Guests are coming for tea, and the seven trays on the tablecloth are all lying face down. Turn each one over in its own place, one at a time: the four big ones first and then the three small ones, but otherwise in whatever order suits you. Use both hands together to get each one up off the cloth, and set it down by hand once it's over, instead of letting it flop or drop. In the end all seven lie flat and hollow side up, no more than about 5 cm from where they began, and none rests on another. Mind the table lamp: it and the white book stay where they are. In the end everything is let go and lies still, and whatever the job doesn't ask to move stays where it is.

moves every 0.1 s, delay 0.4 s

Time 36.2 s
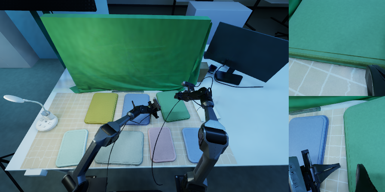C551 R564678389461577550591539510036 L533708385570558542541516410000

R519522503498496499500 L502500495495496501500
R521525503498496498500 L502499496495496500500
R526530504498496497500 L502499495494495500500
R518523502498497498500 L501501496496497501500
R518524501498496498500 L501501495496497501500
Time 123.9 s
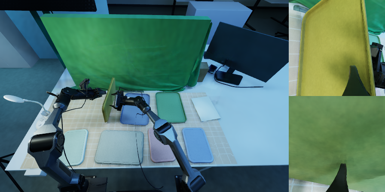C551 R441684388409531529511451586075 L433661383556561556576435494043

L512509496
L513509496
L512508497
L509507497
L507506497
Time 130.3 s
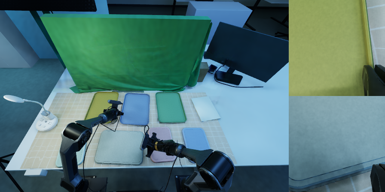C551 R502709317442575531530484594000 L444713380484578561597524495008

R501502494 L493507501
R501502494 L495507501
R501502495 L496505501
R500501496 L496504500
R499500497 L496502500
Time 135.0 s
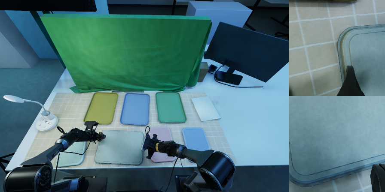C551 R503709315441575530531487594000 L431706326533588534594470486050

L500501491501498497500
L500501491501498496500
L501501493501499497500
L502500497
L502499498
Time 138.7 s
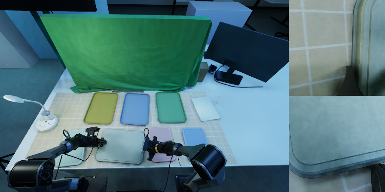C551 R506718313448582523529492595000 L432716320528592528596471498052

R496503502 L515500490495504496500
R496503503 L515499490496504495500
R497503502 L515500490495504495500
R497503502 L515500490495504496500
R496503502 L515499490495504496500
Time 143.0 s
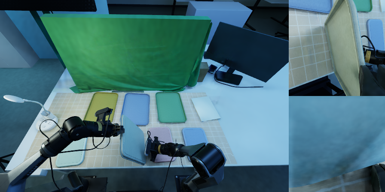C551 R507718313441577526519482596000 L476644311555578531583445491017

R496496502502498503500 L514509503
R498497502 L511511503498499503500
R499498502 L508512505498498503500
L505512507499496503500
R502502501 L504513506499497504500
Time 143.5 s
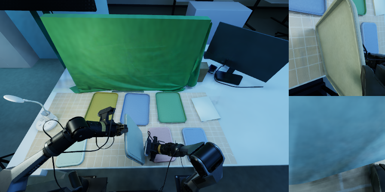C551 R505717313437573526518481596000 L480641312557576533581443492012

R502502501 L504513506499498504500
R503502500 L504513505498499504500
R503502500 L504513504498500504500
R503503500 L504513504498500504500
R503503500 L503513504498500504500
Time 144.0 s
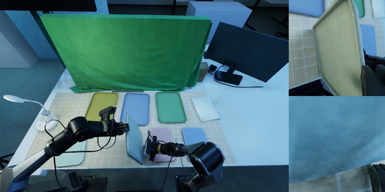C551 R504716314435571526517480596000 L481641312556575534581442494012

R502502500 L503513503498500503500
R502502499 L502513503498500503500
R502502499 L502513503498499503500
R502502499 L501513502498500504500
R502502499 L500512500498500504500
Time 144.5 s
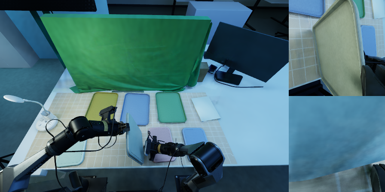C551 R504716314435571527517480596000 L482641313556575534581442494012

R502502500 L499512500498500504500
R501501499 L499512500498500504500
L499512500498500504500
L499512500498500504500
L499512500498500504500
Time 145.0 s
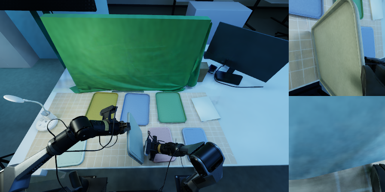C551 R504716314436572527517480596000 L483641313557574535581441494012

L499512500498500504500
L499512500498500504500
L499512500498500504500
L500512499498500504500
L502511499498500504500
L504509499498500503500
R501500500501500501500 L506507499498500503500
R502492500503498502500 L511507499499500503500
R503484500505496504500 L516507498499500503500
R506471502508492505514 L516507499499498502500
R510462502509489506509 L514508500498497502500
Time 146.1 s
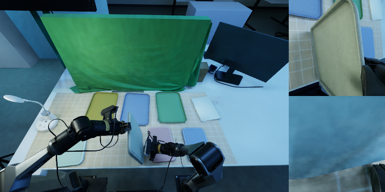C551 R504716314436572527517480596000 L484640314557574535580441494012

R508471501506491504505 L508509499498497503500
R506470501507490504516 L505509500498497503500
R505463505510489505516 L504509500498497503500
R503467505509492505509 L503509500498498503500
R501471503509492505510 L502509500498498503500
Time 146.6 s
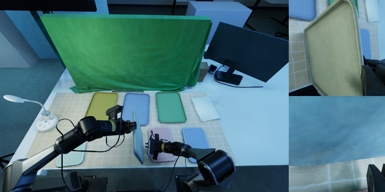C551 R508707314430567526508471595009 L490639314558573537579440495012

R501474504509492505509 L502509500498498504500
R501472506511492506513 L502509500499498504500
R501471505512491506510 L501509500499498504500
R500471504513492506514 L500509500499498503500
R500472503513493506509 L501509500498498503500
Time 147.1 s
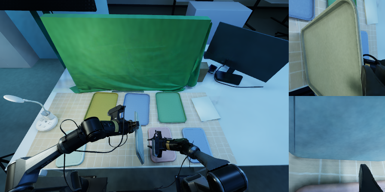C551 R510696315424560526499460592032 L493639314557572539579439497012

R500472503513494506513 L501509500498498503500
R500473503513494506510 L501508500498498504500
R500473503514494506513 L501508500499498504500
R500474502514495506509 L501508500499498504500
R499474503514495506513 L500508500499498503500
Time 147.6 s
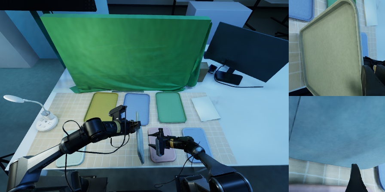C551 R510687317417550527495446584054 L494639315557572540579439499012

R499473504514496507510 L500508500498498503500
R498477504513497507505 L502506501498497503500
R497480504512498506500 L503503502499496503500
R496485503509499505500 L507500503499496503500
R497488502506499504500 L510498503498496504500
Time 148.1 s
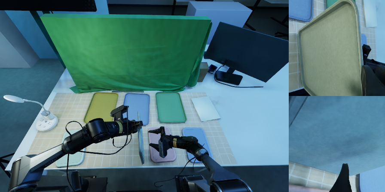C551 R510679316413540528492432573074 L496639315556572541579438500012

R497492501503500504500 L511491503498496504500
R498494500502500503500 L510482503499496503500
R498495500 L507477509500497498500
R499496500 L504473514502498492500
R499496499 L502474512503499490500
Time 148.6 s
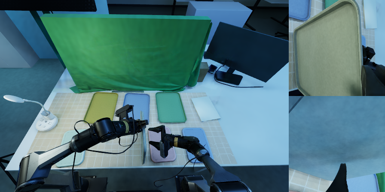C551 R509674318410533530494424564075 L502639316553574541580440504012

R499497499 L497475512505499488500
R499498499 L496476513507499487500
L494476512508499486500
L495475508507499488500
L495476505507499489505
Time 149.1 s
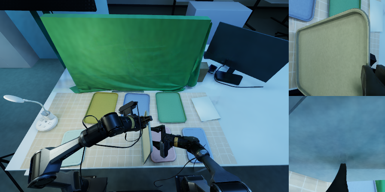C551 R509673318410531531495423564075 L503638320550576542581442509012

L494478504507498489505
L493480505507498489500
L492479507507497489500
L492478507507497489500
L493477506507498489500
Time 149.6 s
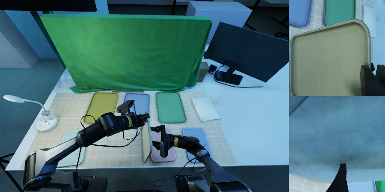C551 R509673318410530531496423564075 L502639322554571545577437508016

L495476504506498490500
L496475503506499492500
L497475502505499493500
L497475502505500493500
L497475502505500493500
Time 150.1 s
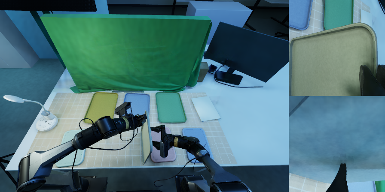C551 R509673318410530531496423564075 L500641324556567549574433508016

L497475502505500493500
L498479501504500494500
L499485501503500496500
L500490501502500497500
L500495501
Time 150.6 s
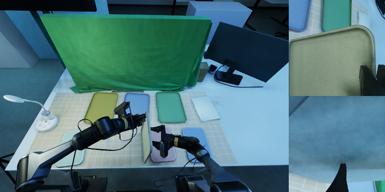C551 R509673318410530531496423564075 L499638324557565550572431508016

L500498501
hold
hold
hold
L501507501504497501520
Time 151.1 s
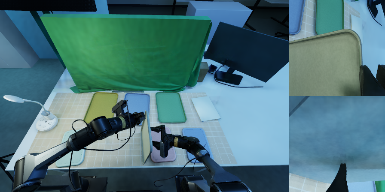C551 R509673318410530531496423564075 L499635324560561552569428506016

L502514503508493501520
L504519502509490501516
L507521500509489501508
L510516499506492501500
L513514500503496501500
L514514500500499502491
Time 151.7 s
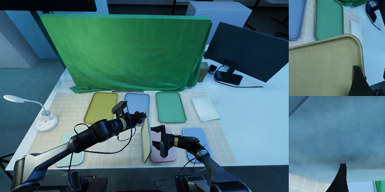C551 R509673318410530531496423564075 L499637326556557560569428504039

L513513499499500502491
L512511498
L512508498
L512508499
L512508499
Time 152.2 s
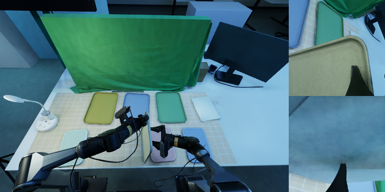C551 R509673318410530531496423564075 L503641326551553567569428505035

L509507498
L507506498
L505505498
L504505498
L503505498
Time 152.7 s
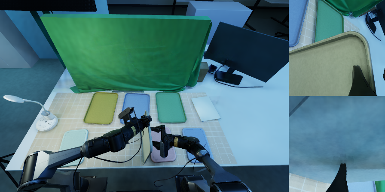C551 R509673318410530531496423564075 L506642326551553567569428505035

L503505498499500501466
L503505498499500501466
L502503499499500500482
L501502499500500500492
L501502499500500500492
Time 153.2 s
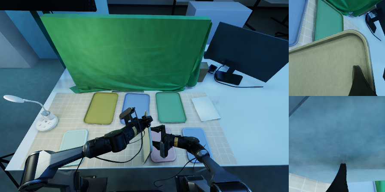C551 R509673318410530531496423564075 L507642326551554567569428505019

L500502499500500500492
hold
L500502499
hold
hold
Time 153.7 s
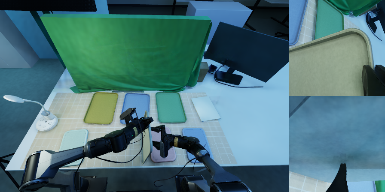C551 R509673318410530531496423564075 L507643326551554567569428505009

hold
hold
R499499500 L501494498
R498499500 L502488497
R513500501500502498500 L495489497500501504492
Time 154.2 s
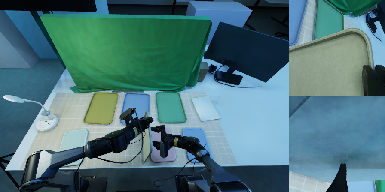C551 R509673318410530531496423564075 L507643326551554568569428505009

R529500503500505496500 L489490498499501507492
R528501502500505496500 L487490499499500506492
R522504501500510498500 L479492501500500509492
R517506502501516500500 L472493501500500512492
R517509504501521501500 L467494501500501515492
R518511509502525502500 L465495502500500516492
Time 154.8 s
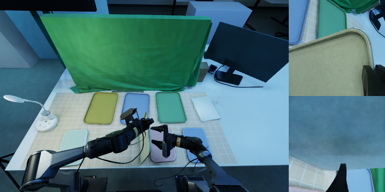C551 R515672319412532535496422563075 L506643325548558566575433504009

R520513511501527501493 L466499503500500516492
R521515512500527501493 L467501504500500516492
R523517512496526500492 L469505503500501517492
R525519512493526500495 L471508503500501517492
R526520511489525500494 L472515503500501517492
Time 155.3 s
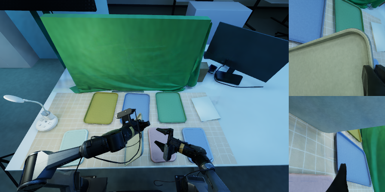C551 R521675319423529556514421560072 L497646323536568564587451502009

R526522510486523500495 L472522503500501516492
R523521508484520500494 L477530504501501514492
R520519506483518500500 L481533505501501511492
R515512505487514500500 L487524506502501507492
R513508506488513501500 L494524506502501505492
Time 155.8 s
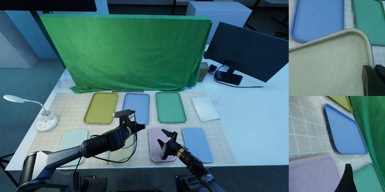C551 R529682322445535576534427559062 L489653323522576562596472499009

R512508506488513502500 L498528507502501504492
R510506505489511502500 L499527506501500503492
R509506505488511502500 L501532505500498503493
R509507505486511502500 L504535505500497503493
R508507505488510502500 L503531504500497503493
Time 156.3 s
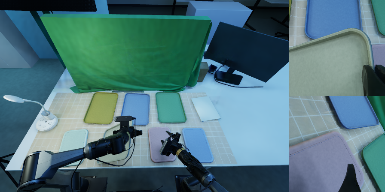C551 R535689324460550577548440564058 L485667323515577562599486494009

R508509504487511503500 L507532503500497503493
R508509504485512504500 L511533502500497503493
R507507504487510504500 L510527502500497502493
R507508503486511505500 L513528501500497502493
R508509503486511505500 L515530502500496502493
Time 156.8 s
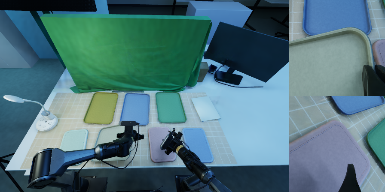C551 R539692324469561573558452565058 L487681324510578562599493492008

R507507503488509504500 L514525502500496502493
R506507503487510505500 L515525503501496502494
R507507504486510505500 L516526503501496501493
R506506503488509505500 L515522503501496499493
R505505502489508505500 L511520503501496498493
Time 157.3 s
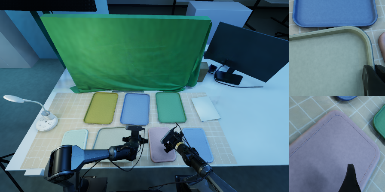C551 R541696325475572565571468563058 L492696324504578562600501492008

R504505502490507504500 L509517503500496497493
R503504503491507504500 L508516503500497497493
R503503503493506503500 L507514502500497497493
R502503502494505503500 L506512502500497496493
R502502502495504503500 L505508502500497496493
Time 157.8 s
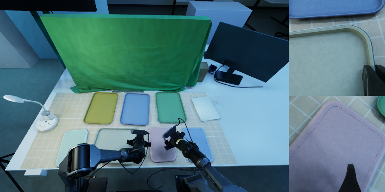C551 R544699325477580555580483557058 L495707324499578563599508492008

R502502502494505504500 L505507502500497496493
R503502502493505504500 L505507502500497496493
R503503502493506505500 L505507501499497496493
R503503502492506505500 L504507501499497495493
R502503502493505504500 L504506501499497495493
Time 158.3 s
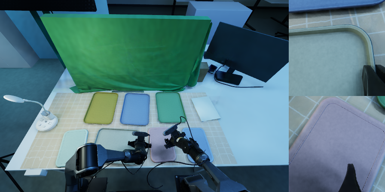C551 R545701325478583551585491553058 L496713324497577563599510493008

R501502502495503503500 L504504501499497495493
R501501502497501502500 L504502501499497495493
R501499502 L504500502499497495493
R500499502 L504500502499497496493
R500499502 L504500502499497496493
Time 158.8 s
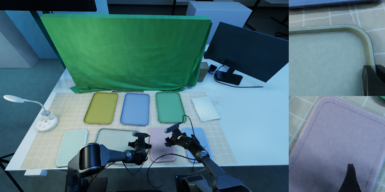C551 R546702326476586545589500546058 L496716324497577563599510492009

L504499502499497496493
L504499502499497496493
L503498502500497496493
L503499501500497497493
L502499500500498498493
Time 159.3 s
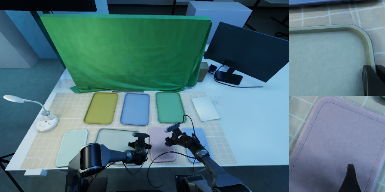C551 R546702326476586545589501546058 L496716324498577563599509492009

hold
hold
hold
hold
hold
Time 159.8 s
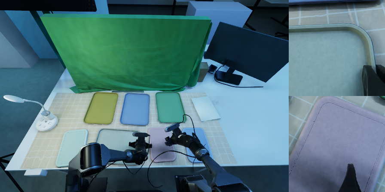C551 R546702326476586544589502546058 L497716325499578563600506494009

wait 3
R501501500498502501500 L499499500500500500518
R502502500496504503500 L499499500500500500518
R503503500494507506500 L503485503503501498512
R503504500493508508500 L504470506506502497500
R502504500493508508500 L507458507508502495500
R502504500493508508500 L507454508509502494500
R501503500495505505500 L504465507508502497500
R501503500495505505500 L502481504504509502500
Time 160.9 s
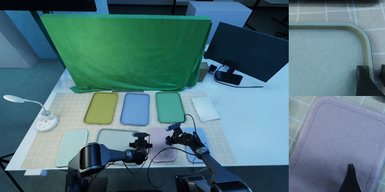C551 R547703326474588541591509540058 L499713324502578563600499497025

R502504500494506506500 L501493501501516505500
R503505500493508508500 L502498499500523507492
R502506499492508509500 L501502498499526508492
R502506499492508509500 L501504498500526508492
R502505500492507508500 L501505498501526507495
